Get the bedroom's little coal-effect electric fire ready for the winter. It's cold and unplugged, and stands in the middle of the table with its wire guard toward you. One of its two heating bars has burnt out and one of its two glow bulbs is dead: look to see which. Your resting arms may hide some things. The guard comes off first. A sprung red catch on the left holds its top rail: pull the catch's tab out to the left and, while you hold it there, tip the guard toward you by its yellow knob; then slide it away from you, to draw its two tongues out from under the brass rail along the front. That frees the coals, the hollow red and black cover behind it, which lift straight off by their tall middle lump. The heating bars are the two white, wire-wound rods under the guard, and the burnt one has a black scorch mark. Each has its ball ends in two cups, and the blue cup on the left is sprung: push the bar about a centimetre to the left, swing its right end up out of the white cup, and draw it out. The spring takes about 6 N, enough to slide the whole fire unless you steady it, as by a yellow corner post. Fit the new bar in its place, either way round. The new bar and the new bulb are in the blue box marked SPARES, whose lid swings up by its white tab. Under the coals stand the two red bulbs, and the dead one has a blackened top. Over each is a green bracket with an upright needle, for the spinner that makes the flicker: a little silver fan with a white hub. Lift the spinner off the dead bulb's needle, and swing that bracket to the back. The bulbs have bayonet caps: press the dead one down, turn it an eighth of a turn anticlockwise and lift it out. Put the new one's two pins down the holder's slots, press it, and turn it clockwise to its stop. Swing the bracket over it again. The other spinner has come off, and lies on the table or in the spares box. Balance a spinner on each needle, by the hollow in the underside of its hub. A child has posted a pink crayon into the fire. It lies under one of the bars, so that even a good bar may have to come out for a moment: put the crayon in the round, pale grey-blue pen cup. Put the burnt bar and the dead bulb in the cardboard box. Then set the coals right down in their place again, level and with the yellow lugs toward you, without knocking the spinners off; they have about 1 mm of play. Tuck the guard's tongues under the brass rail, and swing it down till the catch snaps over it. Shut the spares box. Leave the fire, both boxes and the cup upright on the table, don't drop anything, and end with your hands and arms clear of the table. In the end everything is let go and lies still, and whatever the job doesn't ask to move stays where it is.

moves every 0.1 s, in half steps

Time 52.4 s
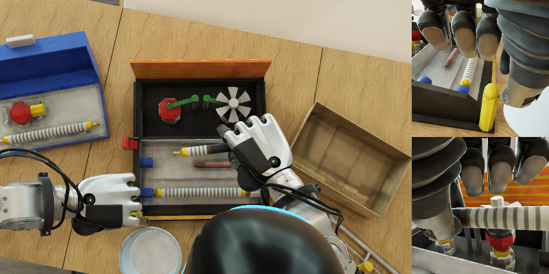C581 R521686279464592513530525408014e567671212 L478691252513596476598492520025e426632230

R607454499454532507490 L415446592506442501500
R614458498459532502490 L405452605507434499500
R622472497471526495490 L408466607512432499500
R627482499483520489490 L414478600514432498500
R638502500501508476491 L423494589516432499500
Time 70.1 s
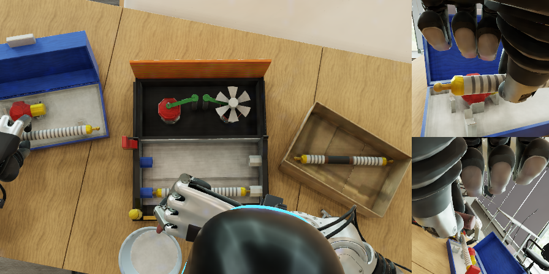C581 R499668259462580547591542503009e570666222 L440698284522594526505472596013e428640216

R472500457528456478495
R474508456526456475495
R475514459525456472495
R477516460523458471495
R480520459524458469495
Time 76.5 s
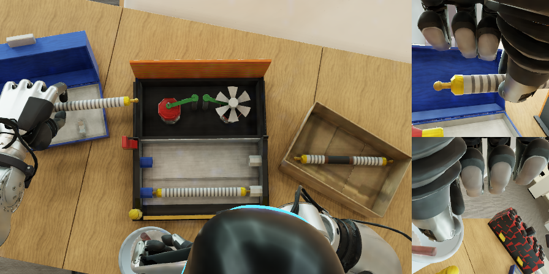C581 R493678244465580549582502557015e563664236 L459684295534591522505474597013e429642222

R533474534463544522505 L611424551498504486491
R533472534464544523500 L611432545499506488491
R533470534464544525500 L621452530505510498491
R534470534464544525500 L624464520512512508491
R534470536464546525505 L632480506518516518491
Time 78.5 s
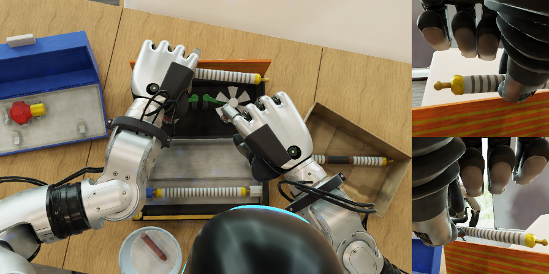C581 R519663285455583532532548418024e569667220 L504672303531591528522464591012e449650248

R522490584497562512500 L510486503504502500491
R523494585497564512500 L510484503507504499491
R519500571497554507500 L510484503507504499491
R513508560498542504500 L509484504507504499491
R504520538500524500500 L509484504507502499491
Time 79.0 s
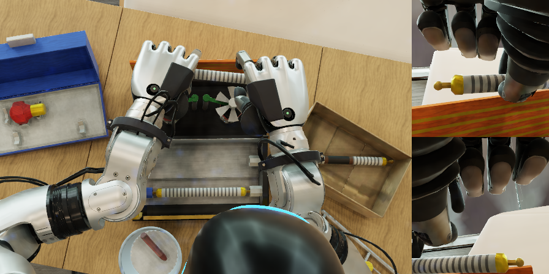C581 R521663300462581544496546411024e557672231 L504672303531591528522464591012e449650248

R493524523501512498500 L509484504507502499491
R495514511504506495500 L509484504507502499491
R497502507 L509484504507504499491
R500494504 L509484504507504499491
R503492504 L508486502
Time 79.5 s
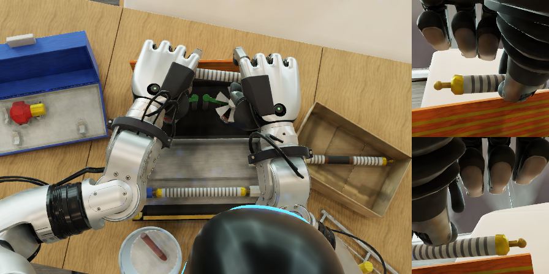C581 R520667301465582545493545411024e554673231 L504672303531591529523464590012e449650248

R501490503 L507488503
R501490503 L507488503
R501490503 L505488504
R501490503 L505488503
R501490503 L505488503
R501490503 L505488504
R501492503 L505490504
R499492502 L505490503
R499494502 L505490504
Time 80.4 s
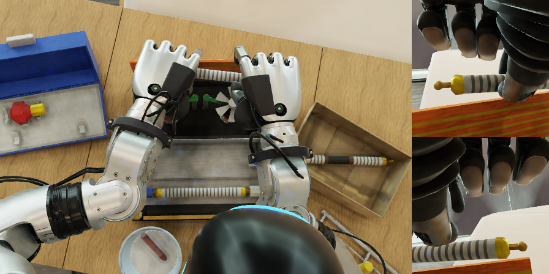C581 R520666302466582546493547412024e554673231 L504672303531590529523463590012e449650248

R500496500 L505490504
L505490504
L505490504
L505490504
L505490504
L504492502
L504494502
L502496501
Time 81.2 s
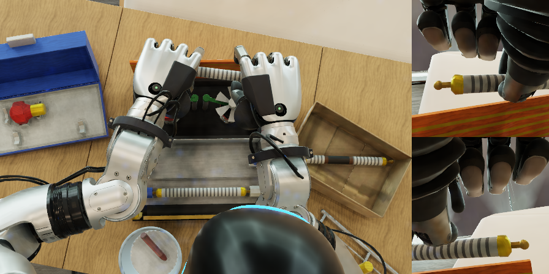C581 R520666302466582546493547412024e554673231 L505671304531590530523462590012e450650249

hold
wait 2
R492508503
R487516505499502502500
R481526506
R484530506
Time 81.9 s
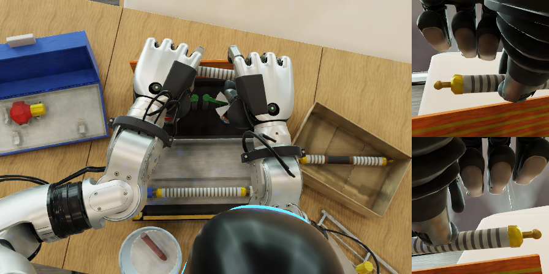C581 R518668302465581547492547412024e552674231 L505671304531590530523462589012e450650249

R484530506497504501500
R484530506
R488522503
R495514502
R498506499
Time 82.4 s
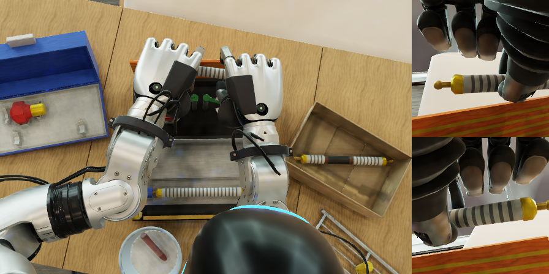C581 R516671303465581547490547412024e549675231 L505670304532590530523462589012e450650249

R498504499
R498504499
R498504499
R498504499
R498504499
R498504499
R498504499
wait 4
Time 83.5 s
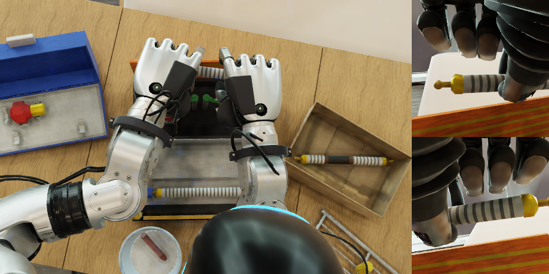C581 R515672303466581547490546412024e549675231 L505670304532590530523462589012e450650249

R500500500498500499474
R500500500498500499474
R500500500498500499491
R500500500500500500491
R500500500500500500491
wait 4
L500500500500500500521
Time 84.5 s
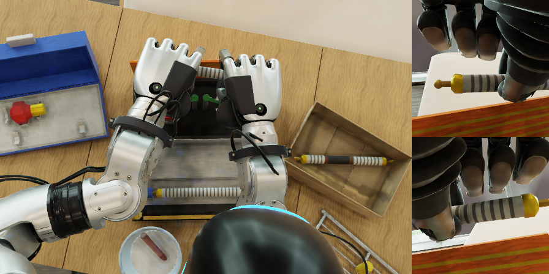C581 R515672303466582547490546412013e549675231 L505670304532590530523462589012e450650249

L500500500498500499521
L500500500498500499514
hold
hold
hold
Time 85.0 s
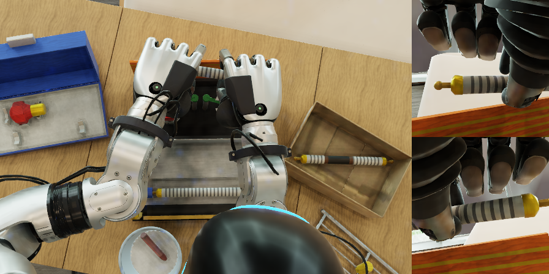C581 R515672303466582546490546412013e549675231 L505670304532590531523461589025e449650249

hold
L486486497
L472470493
L463462489499502502500
L464466487496504500500
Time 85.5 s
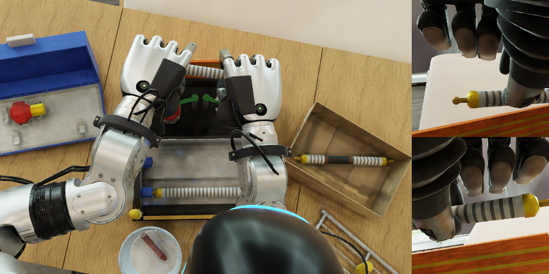C581 R515672303466582546490546412013e550675230 L501665303531590530525462589025e445647248

L469482476487516505500
L476496466477530507500
R499520451496486500491 L483508458471542510500
R497540401489472499491 L487512454466546510500
R494564379489464495491 L486512451466548510500
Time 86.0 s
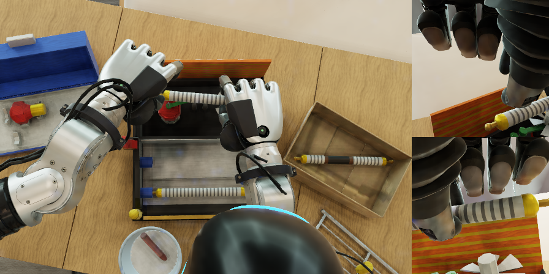C581 R516679292464585538499540408013e554676222 L495666295529596505549481585025e435638246

R488568392495464491491 L484514450466548510500
R489572421499478488491 L481518447471548510500
R491568440501490489491 L479522443471548508500
R492552463503504493491 L474528434477548507500
R500544473503514495491 L472532429482548505500
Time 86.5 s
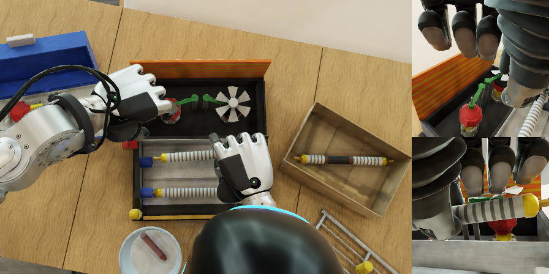C581 R514694277466588532511538408013e560676208 L491670283517596479578500563025e430630243

R502524487504514497491 L469540416492548498500
R501512494501506498491 L468546406500550496500
R501504498 L461558392510552494500
R500504496 L462560386515554492500
R498504495 L467558404515546492500
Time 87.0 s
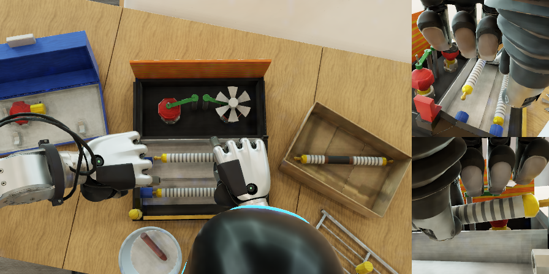C581 R515696277468588535507539408013e558677206 L484681261512597478595495530025e426628235

R498504495 L477554424511536492500
R498504495 L485548457504520495500
R498504495 L487548476499506502500
R498504495 L492532489
R499502497 L494518490
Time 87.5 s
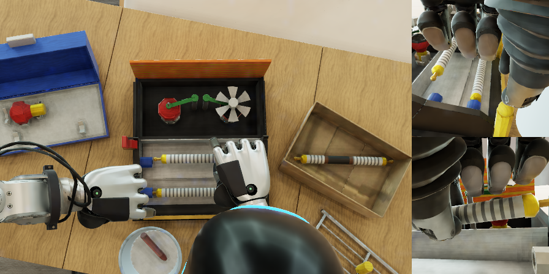C581 R515696276468588535507539408013e558677206 L482689255512598481598491516025e426632232

L494508495
L496504494496496500500
L496504494494496499500
L496504494494496499500
L496504494494496499500
L496504494495496497500
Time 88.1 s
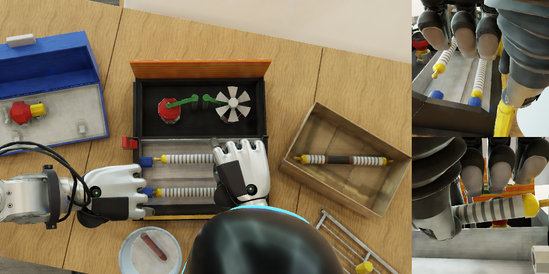C581 R515696276468588534507538408013e558677206 L482689255511598481598492517025e426632232

L497502492495496497500
L498502495
L498502495
L498502495
L498502495
L498502495
L498502495
L498502495
L500502496
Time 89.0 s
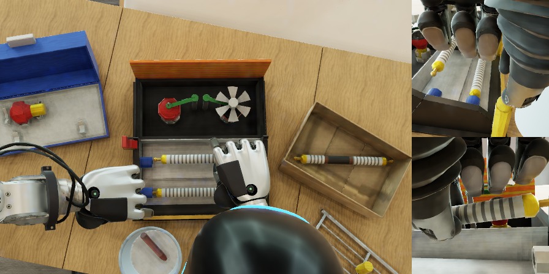C581 R515696276468588534507538408013e558677206 L482690254512597480598491518025e426632232

hold
hold
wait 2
R501512498 L498510499
R501522498501500498491 L497522501
R501532498502500496491 L497530501504500502500
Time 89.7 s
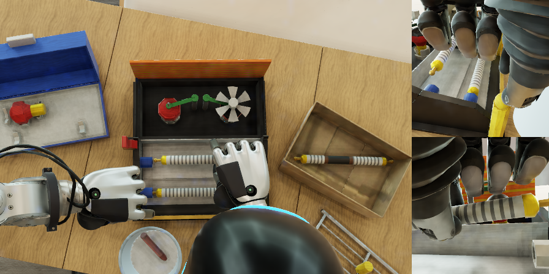C581 R515698276468588535508539408013e558677206 L482692254514597479598491519025e426634232

R500534500 L497534501
R496524498 L497534501
R492514498 L496534503
R489506499 L496522500
R489504499 L496512500
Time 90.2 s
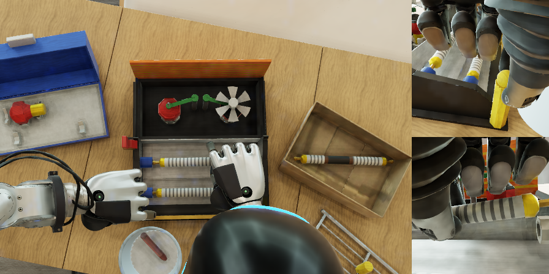C581 R513701276469588535508539408013e556678205 L482698253513597480598491519025e428638232

R493502501 L497504501
R493502501
R495502502 L499500502502502501472
L499500502502502501472
L499500502502502501489
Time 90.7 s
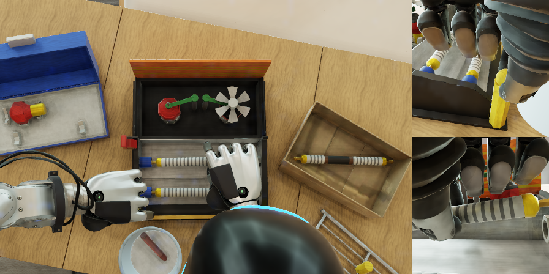C581 R512702276469588535508539408013e555678206 L482698253513597480598491519015e428638232

L499500502502502501489
L499500502502502501489
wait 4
R492500498501498503491 L502498501
R484500497 L505498503
R478500496500496504491 L507496503502500496490
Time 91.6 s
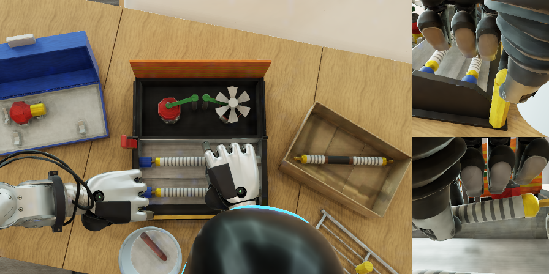C581 R512702276469588535507539408013e554678206 L482698253512597480598491518015e428638232

R473498496500496504491 L510494503
R468498493501494507491 L512494503
R464498491501492507491 L513492504503500495490
R470496492502492505491 L512494503503500495490
R475496492500492504491 L512494503503500495490
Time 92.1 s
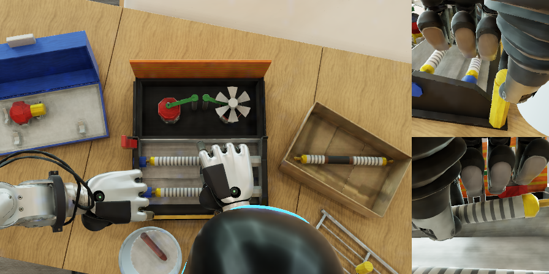C581 R510702276468588535506539408013e553679206 L482698253512597480598492518015e428638232

R479498492501492507491 L512494503
R479502492499492511491 L512494503503500495490
R479504492499492515491 L512494503
R481506493499492515491 L512494503503500495490
R481506493499492515491 L513492504503500495490
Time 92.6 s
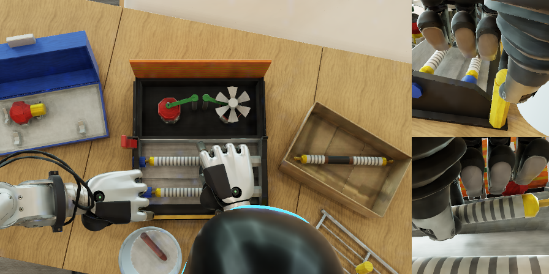C581 R509704276464586536505540408013e553679206 L482698253512597480598491518015e428638232

R481506493499494515491 L513492504503498495490
R482502491498494513491 L512494503501498494490
R484500492499494511491 L512494503501498494490
R490498493499494506491 L510496503
R495498496500496504491 L507496503500498496490
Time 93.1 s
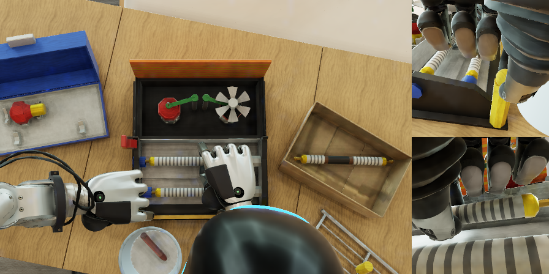C581 R510705276461585536503540409013e553679205 L482698253512597480598492517015e428638232

R502498496 L504498502
R506498496499498502491 L502498501501498498490
R508500497 L500500500
R510500498499500502491 L498502499500498500490
R504500497
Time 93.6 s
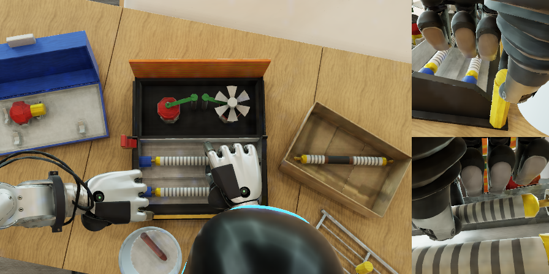C581 R512705276461585536504541409013e555678205 L482698253512597481598491517015e428638232

hold
hold
hold
R498498499499498502519 L500500500499498502519
R500500500499498502519 L500500500499498502519
R500500500499500502512 L500500500500498500512
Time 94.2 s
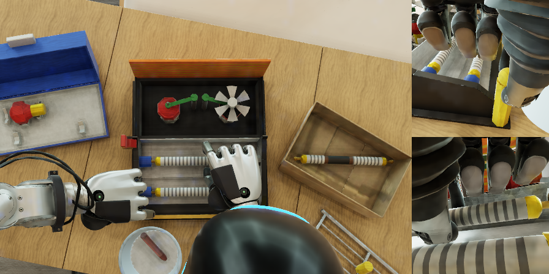C581 R511704276460584535504540409023e555678205 L482698254512598482598492518024e428638232

hold
hold
hold
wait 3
R500470500 L500478500
R500440500 L500458500
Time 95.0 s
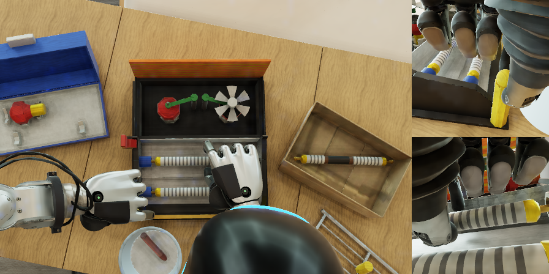C581 R512702276459584535503539408024e556678206 L481696254512598481598492518025e427636231

R500408518498486495500 L487432518500492504496
R505394536498472490500 L474420536501484507500
R510400554489460481496 L459422551502468505500
R509418555477456478500 L453432560502456501500
R512446557469458472500 L453444555503446493500
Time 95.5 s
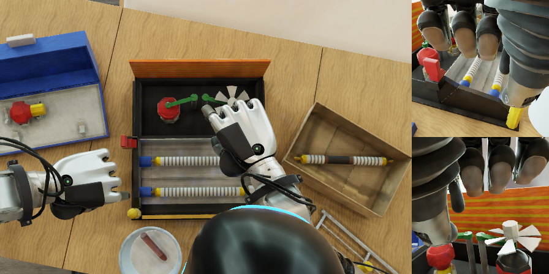C581 R512681287463590521529533410024e563672222 L472683260510598482593498537025e423623229

R519468556463462466500 L455452552504442487500
R522494546467472471500 L461458543504442482500
R523508536473478478500 L460458545505442480500
R521528521483488489500 L469466536503454484500
R521530517491496496500 L476474531504464487500
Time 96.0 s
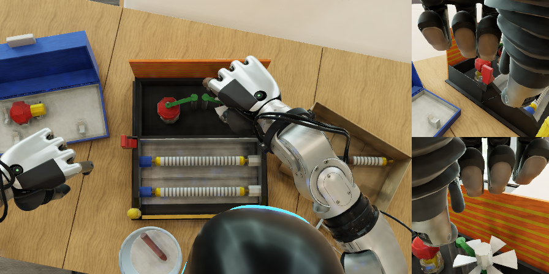C581 R516681295478597498550509414024e564663237 L464676266526596489570489570025e422616221

R514518511 L488484521503482493500
R513502511 L494490513504490497500
R509492509 L497496507
R509490509 L497498505
R507490508 L496500505
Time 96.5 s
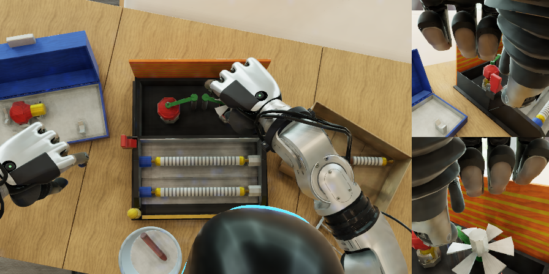C581 R516684295478598496551508414024e564663236 L463674268529595492566486574025e422616220

R507490508 L495500502
R506490510 L495500502
R508488511 L496500503
R508488511 L496500505
R506488510 L496500505
R506488510 L495500502
R506488510 L495500502
R506488510 L496500503
R506488510 L497498505
R506488510 L496500503
R507488508 L496500503
R505490507 L496500503
R503494504 L496500505
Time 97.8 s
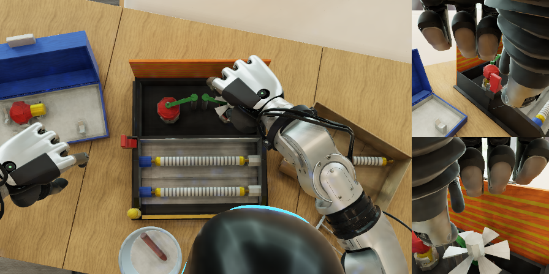C581 R517683296478597497550509414024e564663237 L463675268529595492566486574025e422616220

R503496504 L494500504
R504498502 L494500504
R504498502 L495500502
R502498501 L496500503
R502498501 L496500503
R505506503 L496500503
R511514505 L496500503
R513520506 L496500503
R514524507 L496500503
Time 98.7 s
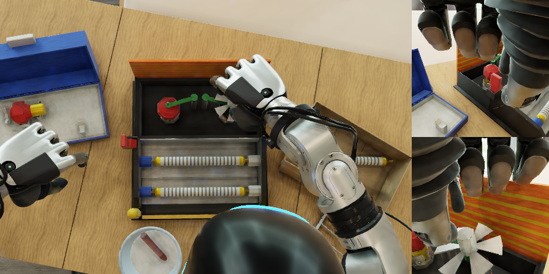C581 R518685296477597498549510414024e564663236 L463675268529595492566487574025e422616220

R513524506 L496500503
R513526504 L496500503
R510518503
R506510501
R504504500
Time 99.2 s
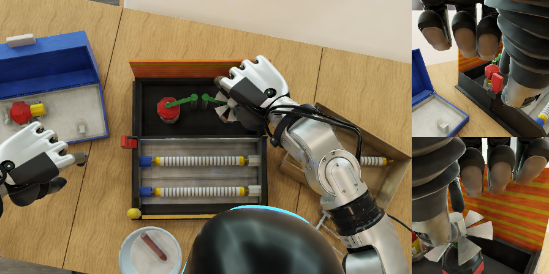C581 R520688297477597497549509414024e564663236 L463675268529595492565487574025e422616220

R504504500
R503504499
hold
hold
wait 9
R498500499501500498495
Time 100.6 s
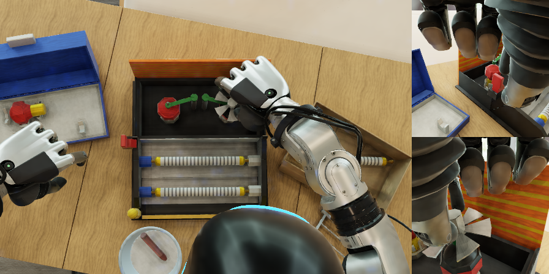C581 R520688297477597497549509414024e564663236 L463675268529595492565487575025e422616220

R500500500501500498495
R500500500501500498492
R500500500500500500493
R500500500500500500494
R500500500500500500495
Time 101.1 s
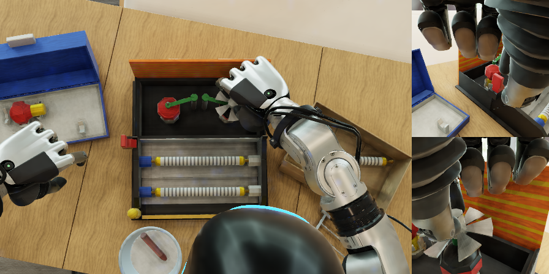C581 R520688297478598498550509414014e564663236 L463675268529595492565487575025e422616220

R500500500500500500495
R500500500500500500495
R500490500500500500506
R500480500
R500460500
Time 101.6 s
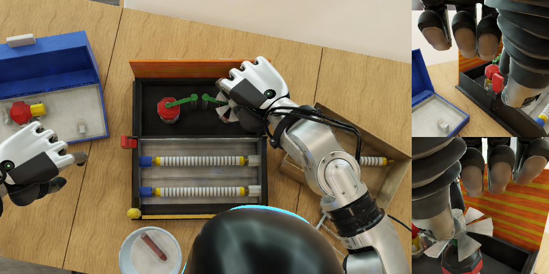C581 R520687297479598498550509414014e565663236 L463675268529595492565487575025e422616220

R499446502
R499458502
R500478500
R500492500
R499494502
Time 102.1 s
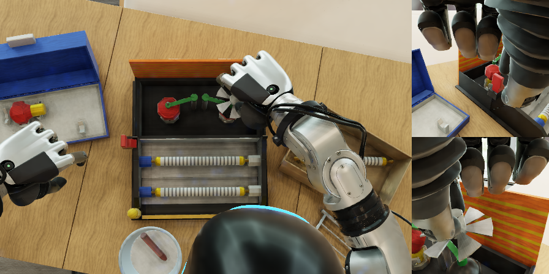C581 R520682297479598498550509414014e565662237 L463675268529595492565487575025e422616220

R499494502
R499494502
R499494502
R499494502
R499494502
R499494502
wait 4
R460480492501494494500
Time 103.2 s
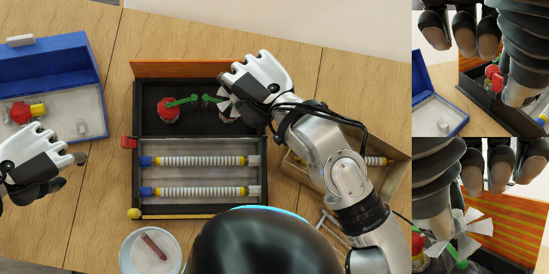C581 R520681297479598498550509414014e564662238 L463675268529595492565487575025e422616220

R417462482500490487500
R387472490493494497500
R386500500481504506500
R418528509479510512500
R447540512482510509500
